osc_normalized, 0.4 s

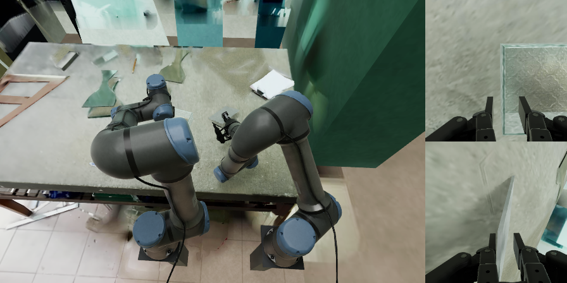R 621 -2 48, 79 28 -54, 38 45 80, 21. L 518 276 99, 3 -1 -100, 97 -26 3, 30. Camera -164 16 1050, 53 3 -84, 5 -100 -1

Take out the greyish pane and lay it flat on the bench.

[-0.018, -0.025, -0.078, -0.012, 0.003, 0.003, 0.39, 0.002, 0.001, 0.395, -0.009, -0.004, 0.000, -0.87]
